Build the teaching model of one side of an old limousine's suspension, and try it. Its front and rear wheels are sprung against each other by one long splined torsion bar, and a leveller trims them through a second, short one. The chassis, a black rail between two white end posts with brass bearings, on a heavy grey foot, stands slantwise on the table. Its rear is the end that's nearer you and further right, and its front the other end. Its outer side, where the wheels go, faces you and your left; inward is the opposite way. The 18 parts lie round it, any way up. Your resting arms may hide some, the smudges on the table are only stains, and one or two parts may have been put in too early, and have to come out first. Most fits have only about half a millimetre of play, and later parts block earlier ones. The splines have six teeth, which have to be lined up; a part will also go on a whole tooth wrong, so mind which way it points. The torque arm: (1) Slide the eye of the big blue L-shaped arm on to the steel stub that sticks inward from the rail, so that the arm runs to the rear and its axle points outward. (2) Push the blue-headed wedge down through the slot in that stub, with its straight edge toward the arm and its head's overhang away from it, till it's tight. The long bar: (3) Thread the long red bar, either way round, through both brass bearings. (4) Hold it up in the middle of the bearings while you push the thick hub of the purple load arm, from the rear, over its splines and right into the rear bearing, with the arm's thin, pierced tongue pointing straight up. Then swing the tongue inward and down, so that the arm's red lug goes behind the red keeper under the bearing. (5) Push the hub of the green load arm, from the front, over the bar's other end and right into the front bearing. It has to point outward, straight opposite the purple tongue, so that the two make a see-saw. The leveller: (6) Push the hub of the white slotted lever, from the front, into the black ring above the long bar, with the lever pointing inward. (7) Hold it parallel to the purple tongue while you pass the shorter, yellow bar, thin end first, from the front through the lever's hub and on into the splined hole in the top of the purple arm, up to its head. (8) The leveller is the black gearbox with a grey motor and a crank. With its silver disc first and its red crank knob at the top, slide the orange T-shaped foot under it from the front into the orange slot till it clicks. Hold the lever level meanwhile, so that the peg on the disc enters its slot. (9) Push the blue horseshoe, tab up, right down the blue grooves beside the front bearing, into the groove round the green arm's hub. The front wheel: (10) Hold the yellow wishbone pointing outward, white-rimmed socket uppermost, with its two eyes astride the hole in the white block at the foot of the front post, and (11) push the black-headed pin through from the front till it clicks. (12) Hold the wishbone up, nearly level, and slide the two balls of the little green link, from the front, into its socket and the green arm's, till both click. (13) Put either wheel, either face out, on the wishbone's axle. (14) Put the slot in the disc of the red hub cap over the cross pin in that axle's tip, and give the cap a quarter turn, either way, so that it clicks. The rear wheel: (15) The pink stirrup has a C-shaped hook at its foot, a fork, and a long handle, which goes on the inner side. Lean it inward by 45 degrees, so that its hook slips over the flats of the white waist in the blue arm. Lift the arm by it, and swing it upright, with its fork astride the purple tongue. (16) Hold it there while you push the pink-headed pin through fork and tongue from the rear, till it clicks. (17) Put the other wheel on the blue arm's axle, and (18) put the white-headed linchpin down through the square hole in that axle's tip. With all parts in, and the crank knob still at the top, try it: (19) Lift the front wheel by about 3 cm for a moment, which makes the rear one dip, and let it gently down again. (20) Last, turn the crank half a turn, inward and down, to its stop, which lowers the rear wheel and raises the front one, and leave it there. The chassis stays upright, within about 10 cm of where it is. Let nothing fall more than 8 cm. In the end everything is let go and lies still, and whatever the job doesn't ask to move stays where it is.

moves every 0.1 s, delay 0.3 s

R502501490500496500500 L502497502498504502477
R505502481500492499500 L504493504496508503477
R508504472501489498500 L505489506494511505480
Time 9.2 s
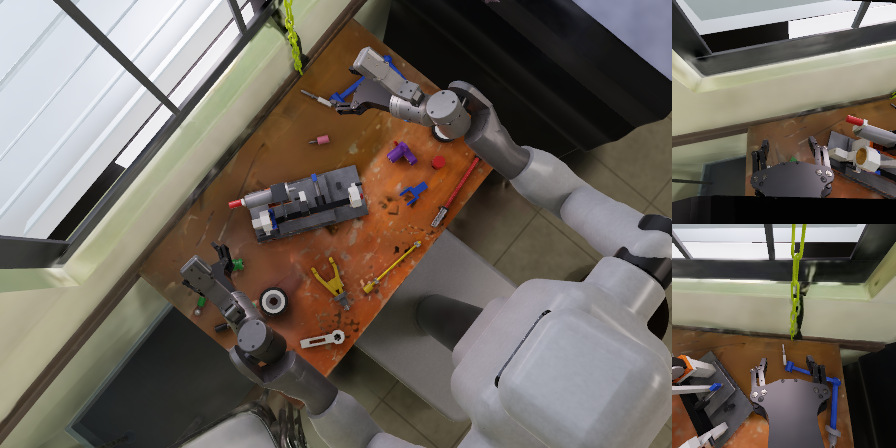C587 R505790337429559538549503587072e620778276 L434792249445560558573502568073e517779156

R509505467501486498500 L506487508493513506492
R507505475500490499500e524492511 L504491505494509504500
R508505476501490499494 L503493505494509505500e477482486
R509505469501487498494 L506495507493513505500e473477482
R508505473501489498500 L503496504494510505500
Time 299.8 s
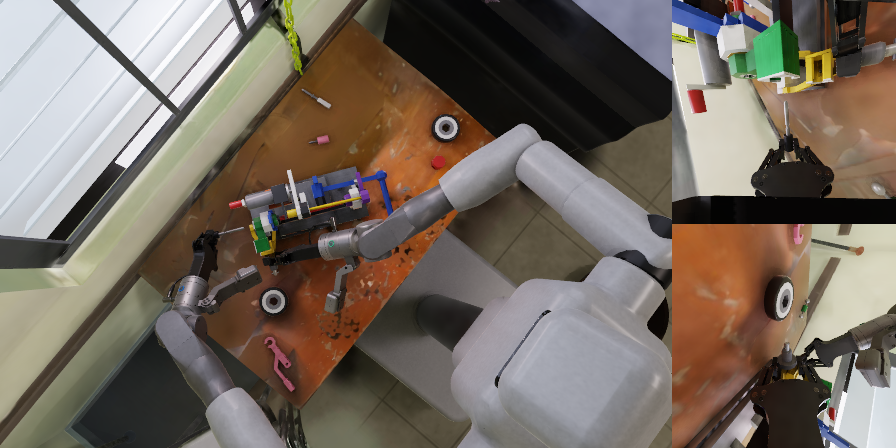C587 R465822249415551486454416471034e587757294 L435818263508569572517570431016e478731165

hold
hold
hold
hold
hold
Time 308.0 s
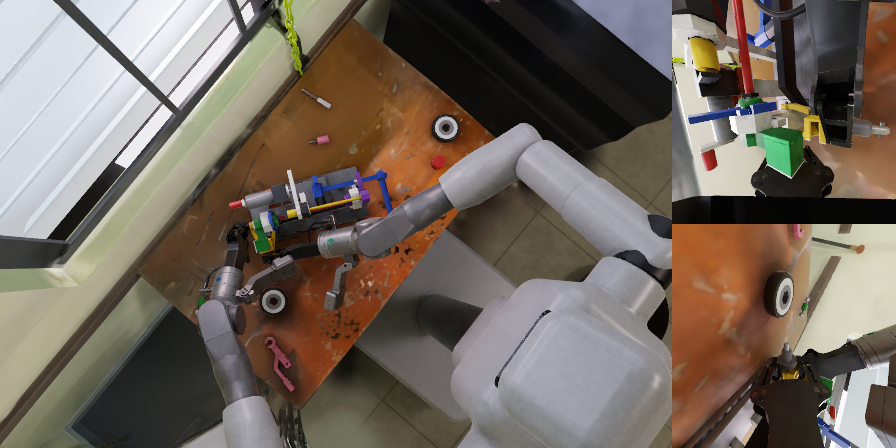C587 R465822250415551487454416471034e587757295 L452818267506569572518570431027e478729158

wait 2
R499502501503500501490
R500504501506500502490
R500506501507500502490
R499506501508500502490
R500504501505500501516 L500494493
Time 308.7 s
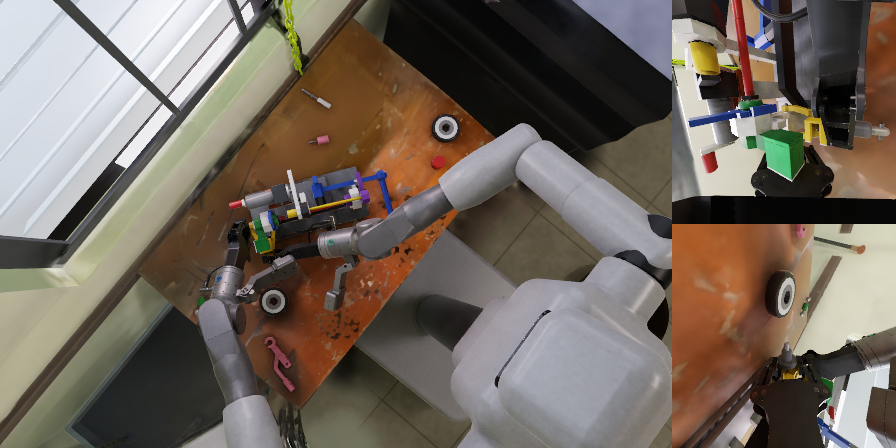C587 R465823250414550489455417468034e586757294 L452818267506569572517570431029e478728158

R500502500501500500516 L499488487
R500501500500500500513 L496482483
L496480482
R501501502 L497487489
R501501502 L499494496
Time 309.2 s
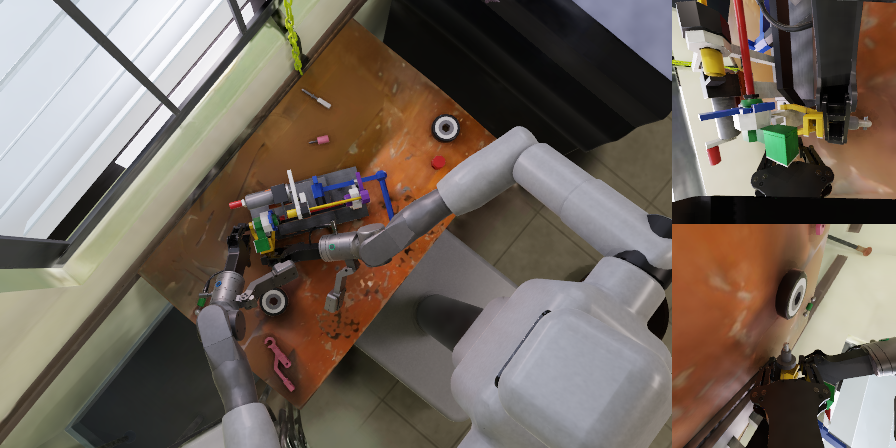C587 R464824250413549492457418462048e585758293 L452815263507570571517570430029e477727154

R500501502 L501498500
R507498503 L499498499
R513495504 L498498500
R512495504 L498499500
R510495503 L498499500
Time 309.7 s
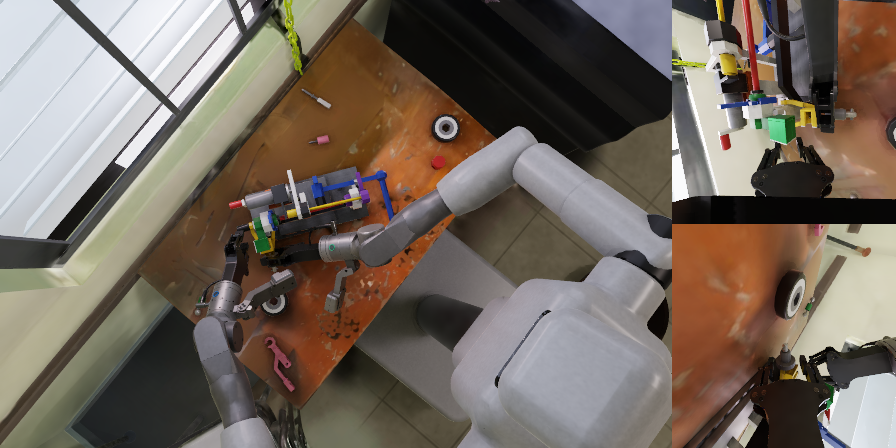C587 R465823250413549492457418463048e586757294 L452812260507570572517570431029e478724150

R509496503 L499499500
R508497503
R507497503
R507497503
R507498504
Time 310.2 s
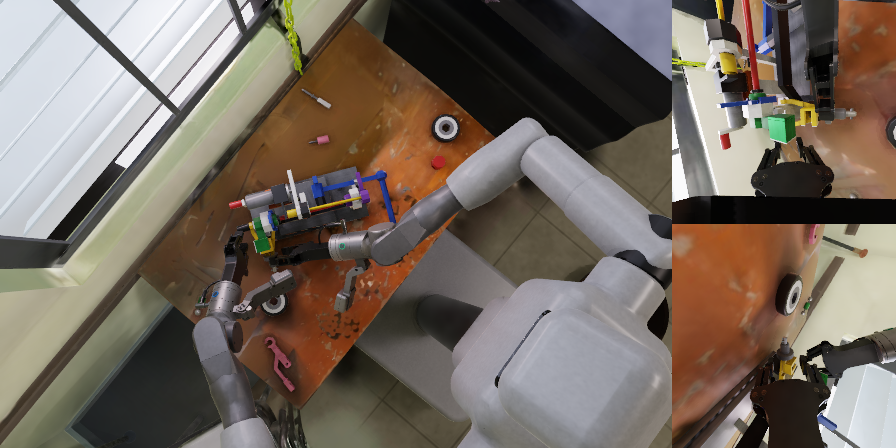C587 R470821250413549492457418463048e590756297 L452812260507570572517570430029e478724150

R506498503
R504499503
R502500503
R501501503
R501501502
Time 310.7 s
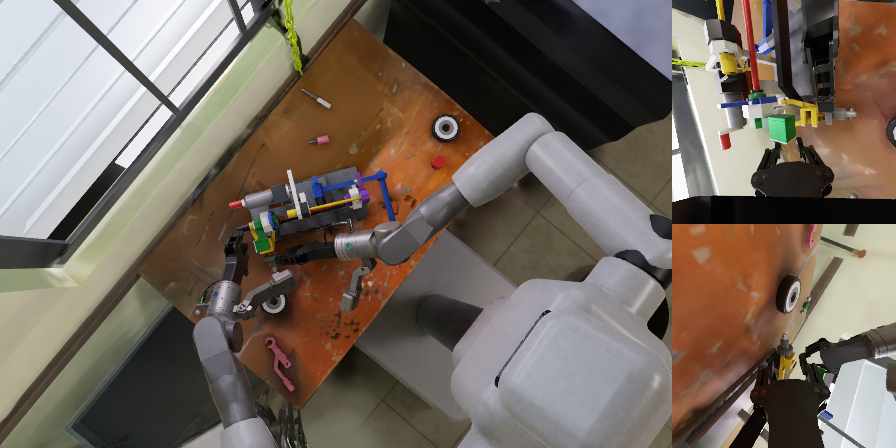C587 R473819251413549491457418463048e591756299 L452811260507570572517570431029e478724150

R500501502
R500501502
R500501502
R500501502
R500501502
R500501502
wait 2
L496501496497496498500
L493502491495492497500
L490503486492489496500
L488504484490487495500
L487502484490486495500
L487502483490486495500
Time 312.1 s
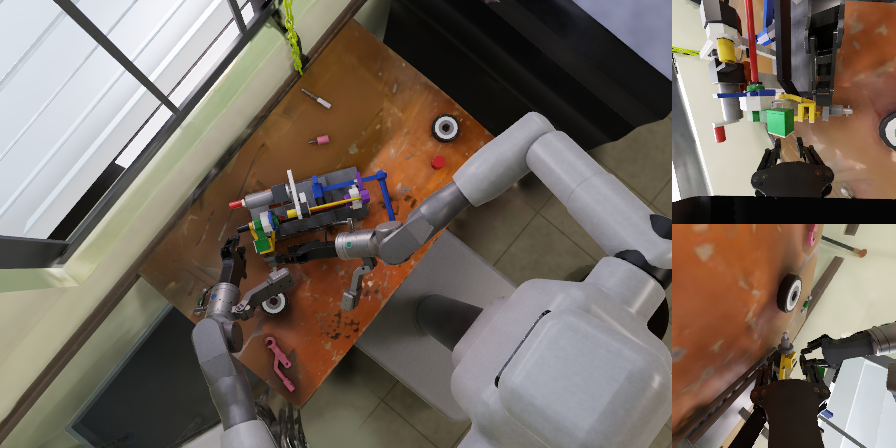C587 R473819251413549492457418462048e592755299 L449813256502575566528563428029e478723149

L487503483490486495500
L486503483489486495500
L486503484489486495500
L486503485490486495500
L487504484490485495500
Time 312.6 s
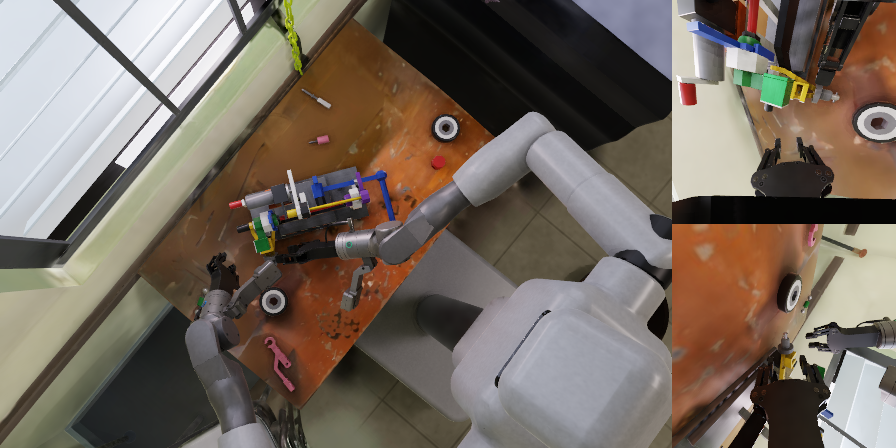C587 R473819251413549492457418462048e592755299 L442816245494587548553544427029e477721149

L486503484490485495500
L486503485490486495500
L486503484489486495500
L486504484489486495500
L486504484490486495500e500507519
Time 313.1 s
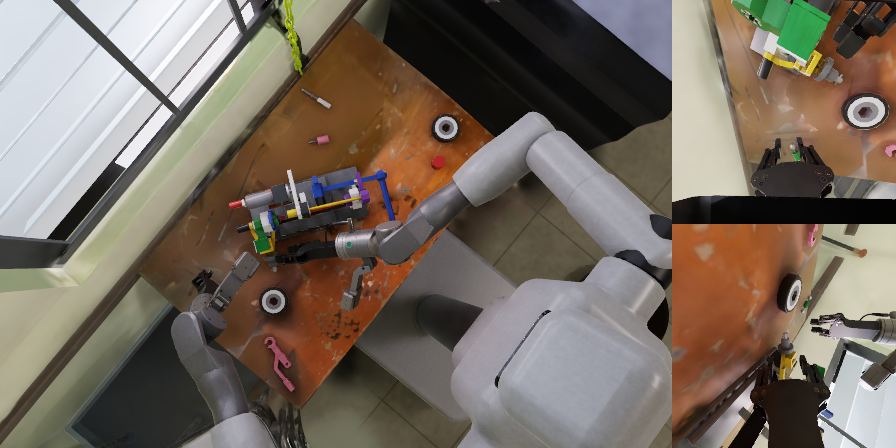C587 R473819251413550492457418462048e592755299 L434818236492596528575524439029e477720155

L491503491494491497500e500507511
L495504493495493497500
L495505491494492497500
L494504491494492497500
L497504492495494497500
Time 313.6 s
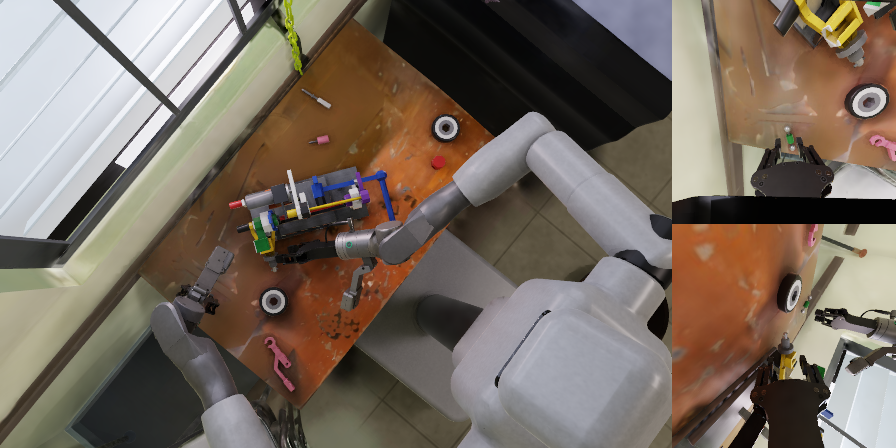C587 R473819251413550492457418462048e592755299 L429819228496599512588509453029e476722162

L497504494496495498500
L497504494497495498500
L497504495497496498500
L497504494496496498500
L499504495496496498500
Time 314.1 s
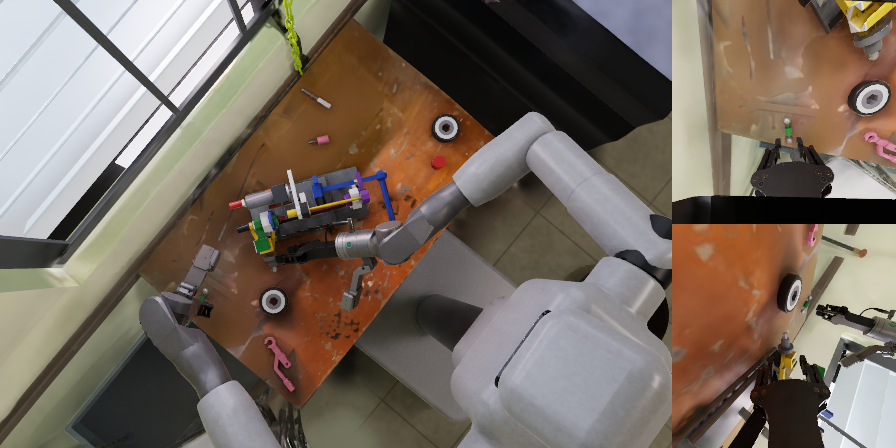C587 R473819251413550492457418462048e592755299 L426820225498600503593503463029e477723168

L500503497498497499500
L501502499
L502502500
L502502500
L501502500
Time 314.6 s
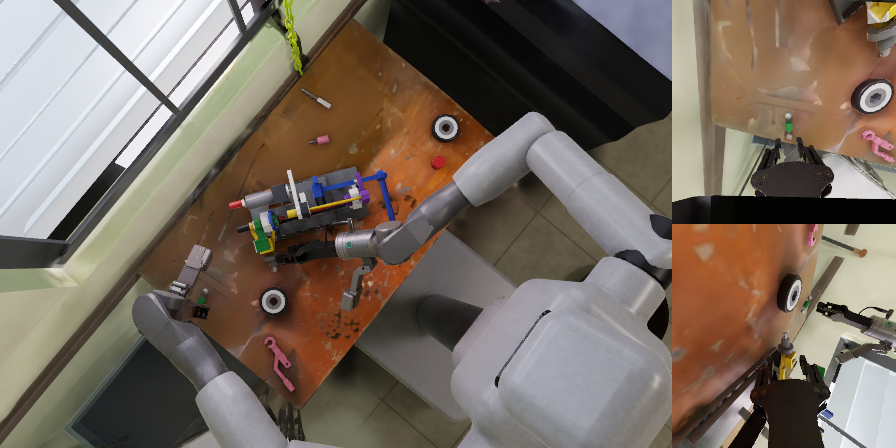C587 R473819251413550492457418462048e592755299 L425821223500600499595500468029e477724172

hold
L501502500
L502502501
L502502501
L502501501
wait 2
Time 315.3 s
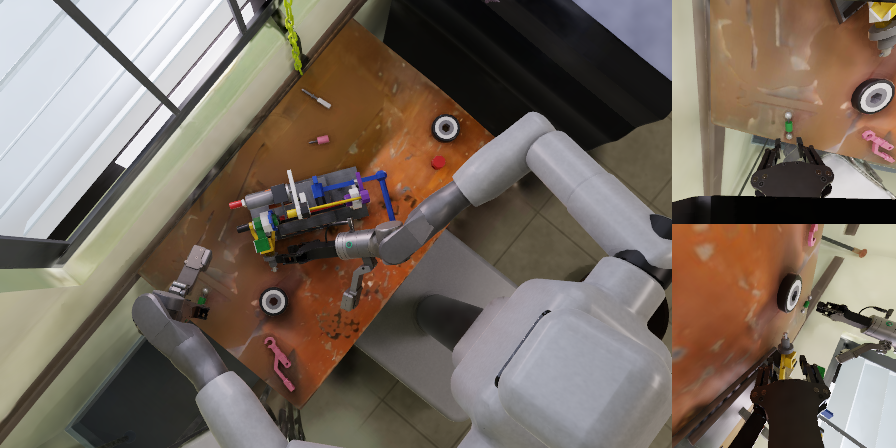C587 R473819251413550492457418462048e592755299 L425821223500600499595499468029e478725172

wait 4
L500508499500501500500
L501514499
L502515499499502500500
L501510500
L500508500
L499508499
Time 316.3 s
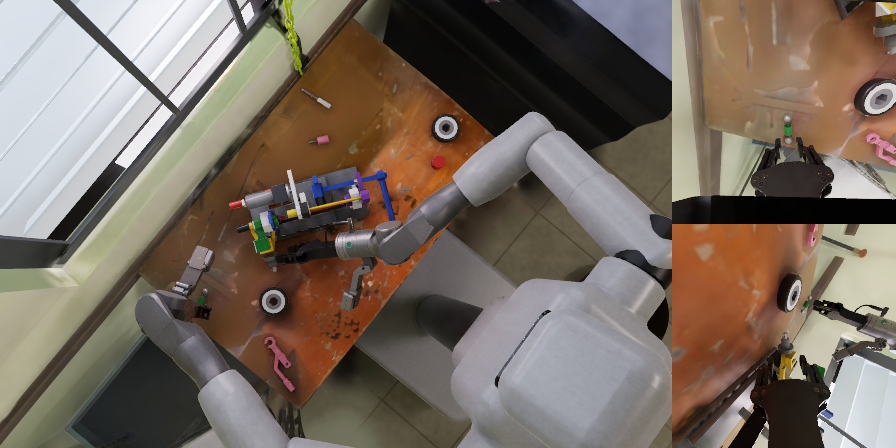C587 R473819251413550492457418462048e592755299 L425825222501600499594499466029e478726173

L500508499
L500508500
L500508501
L500507501
L500504500
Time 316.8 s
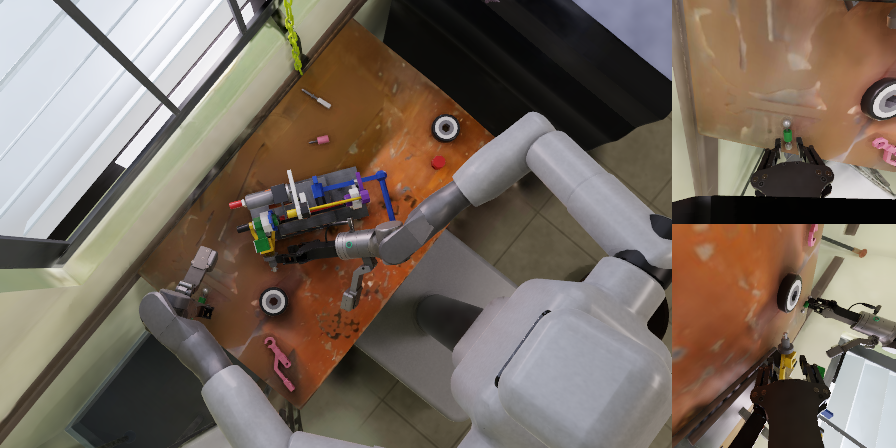C587 R473819251413550492457418462048e592755299 L425829222500600498594499466029e479729175

hold
L500500501501500500471
L500500501500500500471
L499500500500500500483
L499500500500501500487
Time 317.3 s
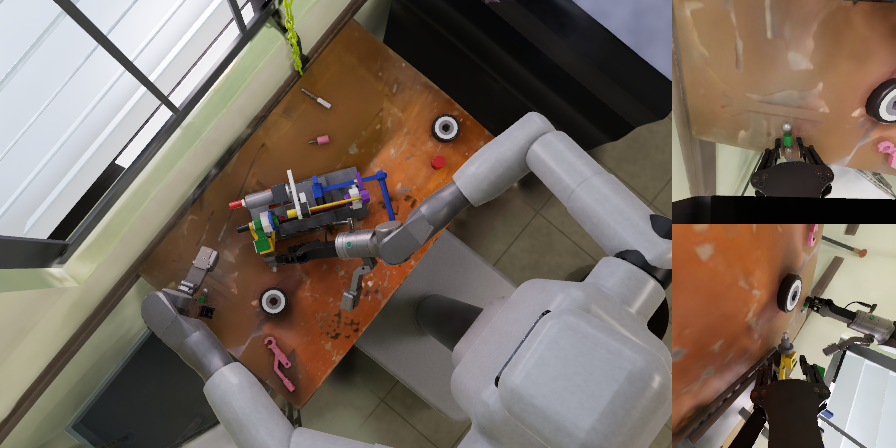C587 R473819251413550492457418462048e592755299 L426831222500600498594499466017e479730176

L500500500500501500487
L500500499500500500487
hold
hold
hold
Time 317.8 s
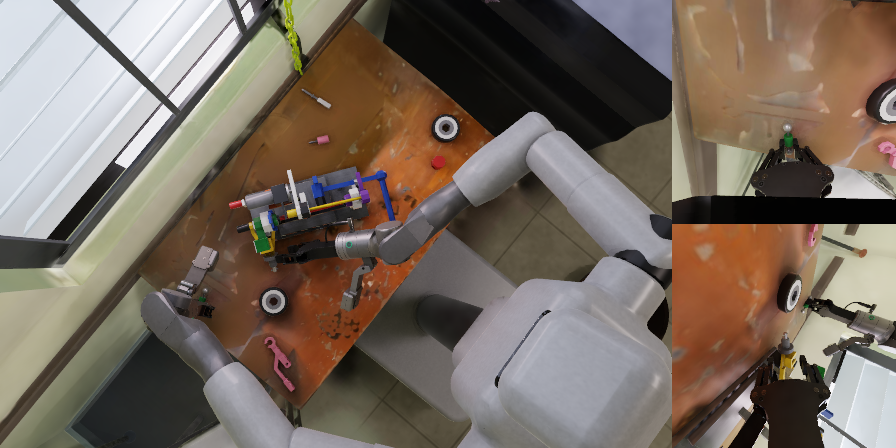C587 R473819251413550492457418462048e592755300 L426831223501600499594499465014e479730175

hold
R502487501501501502500 L500486500
R504475502503502503500 L500473501
R505466501503501504500 L501476505506497500490
R506463501503501505500 L504488508510495500490
R506463502503502505500 L506494506510494499490
R506464500503501505500 L507495509511494499490
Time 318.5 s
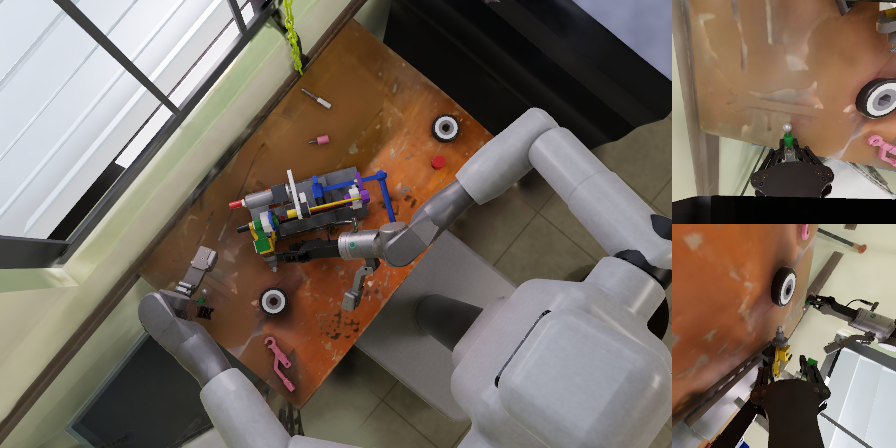C587 R474811252412547495458418461048e593753302 L426825223501600502595500468014e478727171

R506463501503501505500 L507498508511494499490
R506463502503502505500 L508498507510494498490
R503476500501501504500 L505499504506497499490
R500477502503499503500 L505499504507497499490
R499470508506500504500 L507498507510495499490
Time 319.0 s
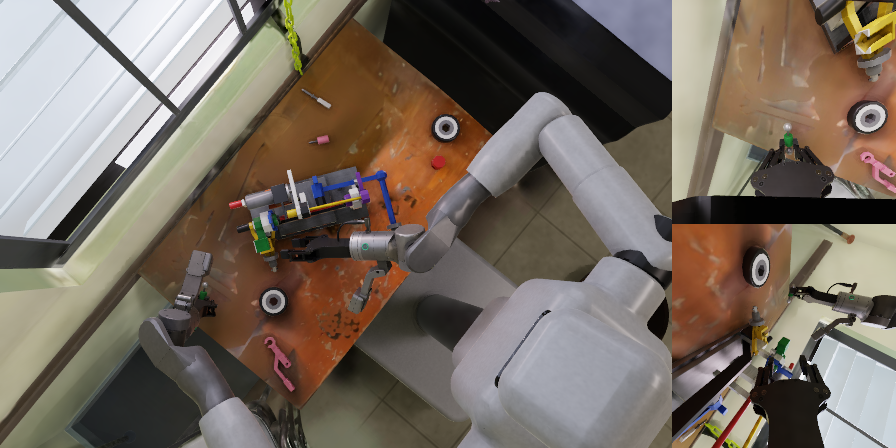C587 R478793255408539502464417457048e595747307 L429822227501598521598503479014e477726158

R498462509508500505500 L507498506511494499490
R490474515511497503500 L509498508513493498490
R480483522515494502500 L510498510515492498490
R485492519511497501500 L507499505509495499490
R484499518510497500500 L508499505508495499490
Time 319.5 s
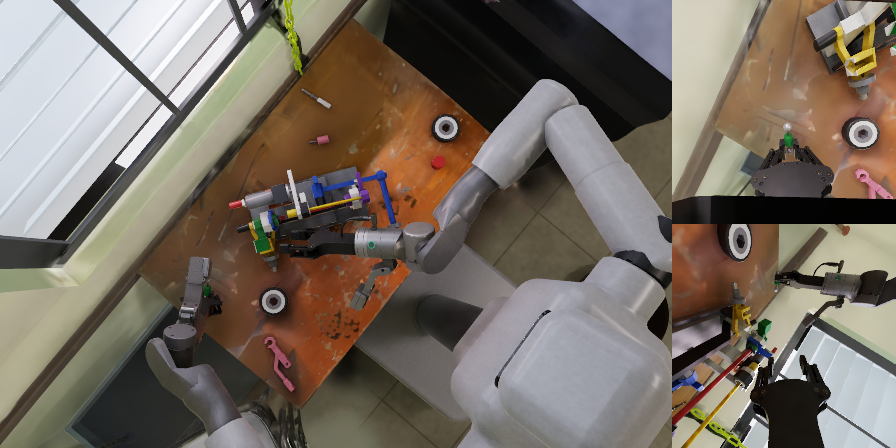C587 R476780258406534504469421446048e594740310 L432821230500592539599505490014e479728149

R478507519512494498500 L508497510513493499490
R481504518510495499500 L507500505510495499490
R483503516509496500500 L508500505510494499490
R480506516511495499500 L510496511515491498490
R486503511507497499500 L512498509516491498490
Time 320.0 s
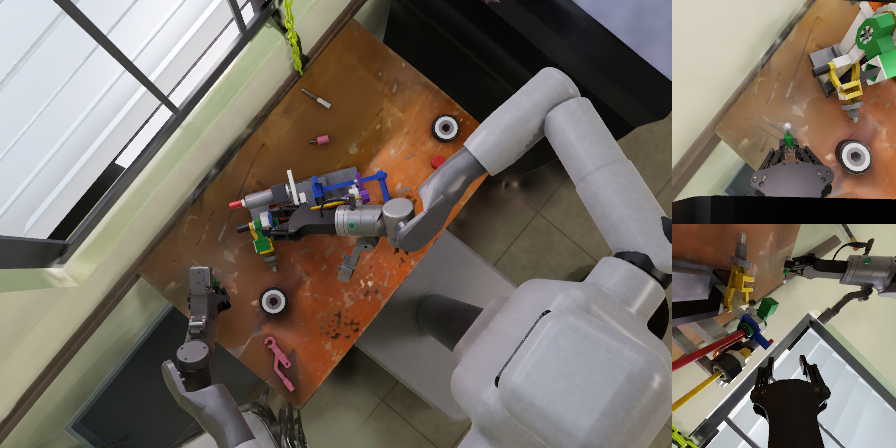C587 R467780269406534503474435429048e591733312 L435821234496583556600504502014e482732139

R495499503 L512499508515491498490
R500500497 L512498509515491498490
R500500497 L512498510516491498490
R500500498 L512499509516491498490
R500499498 L512500509516491498490
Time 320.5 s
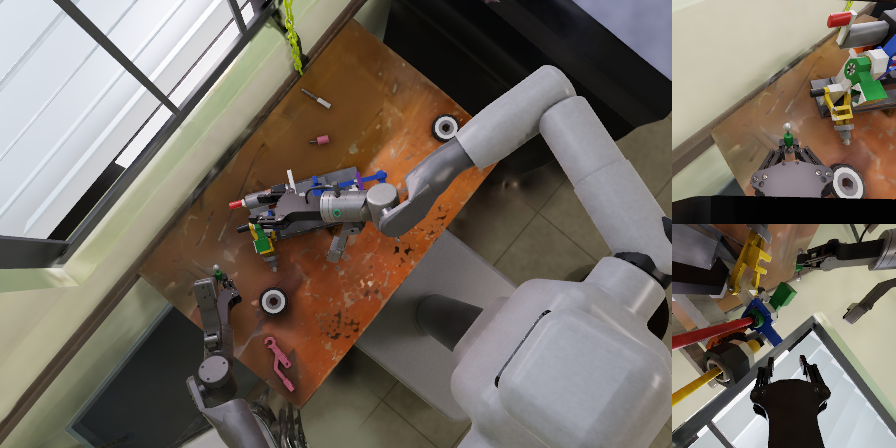C587 R462781273406535502476442422048e589731312 L440818240486564576598498520015e486735132

R500499498 L512499509516491498490
R500500498 L514499510515491498490
R500500498 L514499511516492498490
R500500497 L514499512516492498490
R500500497 L512501510515491498490
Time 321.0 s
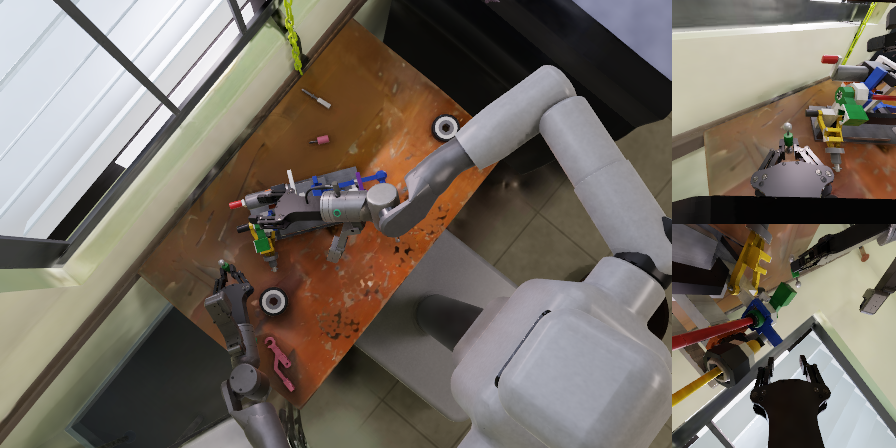C587 R462781273406535502476442422048e589731312 L445816245472539588593487535015e490742129

R500500498 L512499511516491497490e514528508
R500500498 L511500510515491497490e515529509
R500500498 L509500508513492498490
R500500498 L507501505509495499490
R500500498 L506501503504497499490
